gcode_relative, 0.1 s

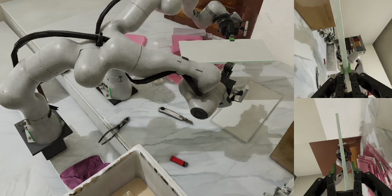R 463 549 289, -26 97 0, 0 0 -100, 44. L 326 751 290, 71 -71 3, -2 2 100, 12. Camera 879 -331 970, -54 47 -70, 66 75 0

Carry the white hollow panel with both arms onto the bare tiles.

T1 G91 G1 X0.5 Y0.6 Z0.2 A0.0 B0.0 C0.0 S42.9
T2 G91 G1 X0.0 Y0.0 Z0.0 A0.0 B0.0 C0.0 S0.0
